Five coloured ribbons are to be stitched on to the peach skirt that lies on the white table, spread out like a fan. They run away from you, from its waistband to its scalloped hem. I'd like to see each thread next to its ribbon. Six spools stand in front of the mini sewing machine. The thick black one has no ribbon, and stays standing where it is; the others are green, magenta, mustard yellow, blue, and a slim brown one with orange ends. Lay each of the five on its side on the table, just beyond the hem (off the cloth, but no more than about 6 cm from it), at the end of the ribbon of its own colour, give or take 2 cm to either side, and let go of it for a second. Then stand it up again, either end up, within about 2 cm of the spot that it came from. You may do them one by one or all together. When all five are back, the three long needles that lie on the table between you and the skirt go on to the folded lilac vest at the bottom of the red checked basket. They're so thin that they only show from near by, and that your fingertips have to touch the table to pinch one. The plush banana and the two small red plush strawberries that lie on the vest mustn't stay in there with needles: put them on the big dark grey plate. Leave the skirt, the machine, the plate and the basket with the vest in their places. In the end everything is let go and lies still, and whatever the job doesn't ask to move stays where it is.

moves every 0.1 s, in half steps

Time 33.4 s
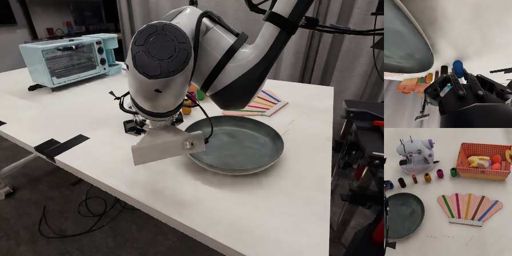C529 R473573374478571567405501469030e569444322

hold
hold
hold
R502498501498500499540
R503498499498500499540
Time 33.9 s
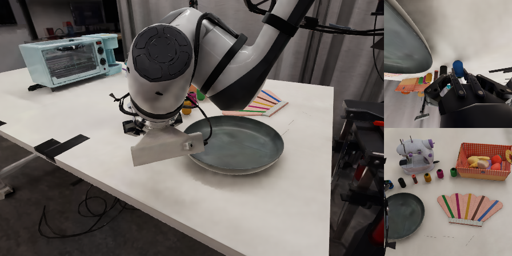C529 R473573374477570568405500468034e568444322

R503498499498500499540
R503498499498500499532
R503498499498500499522
R503498499498500499513
hold
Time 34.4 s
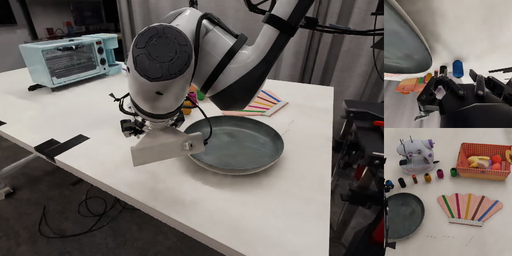C529 R473573374477570567405500468070e568444322

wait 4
R504500497
R504500497
R505500498
R507492490
R511482483
R519458467499500497470
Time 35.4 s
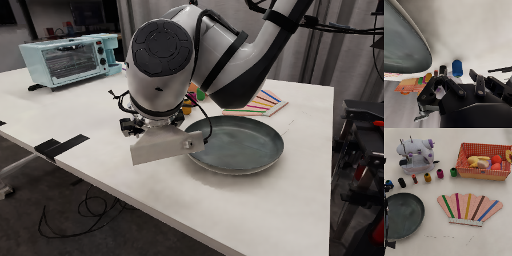C529 R473572372477571566405500468069e569442322

R529436457499500497470
R546414481493498492472
R565402509488498489483
R581404561479496484493
R590412595471494482500
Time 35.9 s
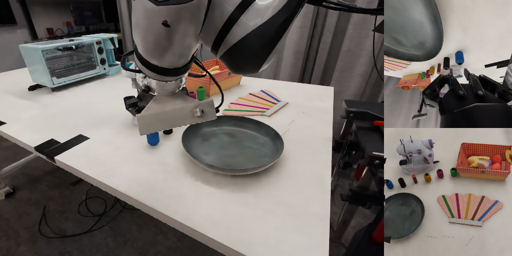C529 R478557373478576561407502464040e577430326

R587442622465490484500
R582468633462488487500
R560510610465488489500
R538540583471490491500
R513554543479492493500
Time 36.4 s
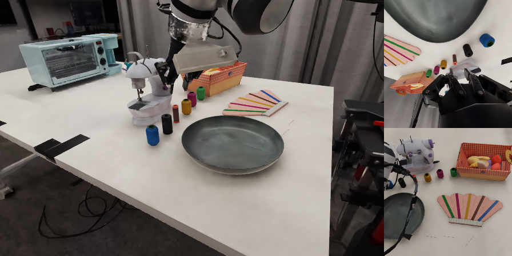C529 R490552397480588543410501456040e586420345

R497558514485496494500
R490548497491498495500
R485536494
R483526498
R485520503
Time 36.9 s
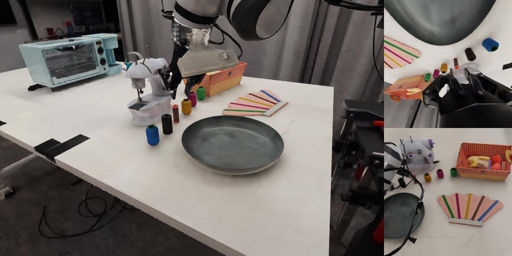C529 R491556397481590538411501454040e585422349

R486520509
R489518508
R492514507
R495508504
hold
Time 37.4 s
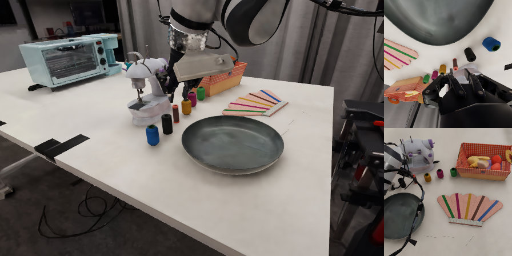C529 R489559398481591537411500455040e583425349

hold
R504494502
R504496500
R504496500
R505496498
R504496497
R504496497
R504496497
R504496497
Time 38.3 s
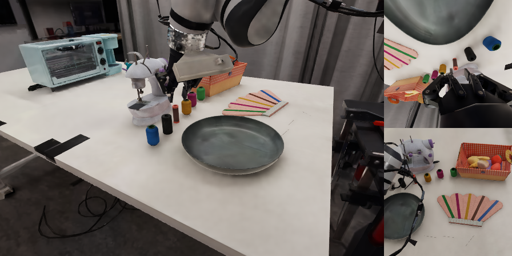C529 R489559398481591538411500455040e583425349

R505496498
R505496498
R505496498
R505498498
R505498498
R505500498
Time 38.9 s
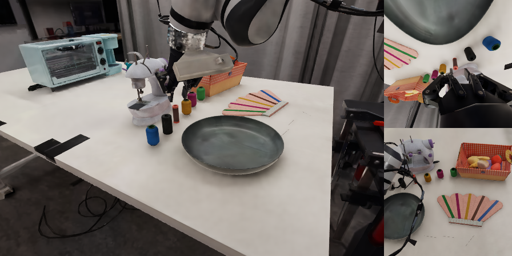C529 R489559398481591538411500455040e583425349

R504500500
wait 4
R498506504
R497514505
R493532512
R490552519
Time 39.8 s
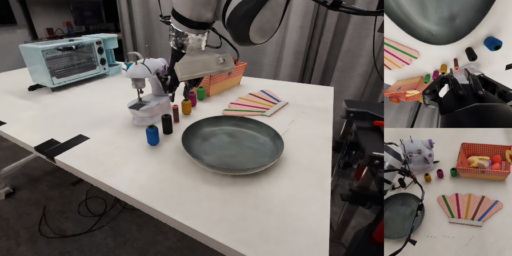C529 R491560399482591538411501455040e583425349

R485566524
R476574528
R469566524
R465554520499498506500
R464546517501498507500
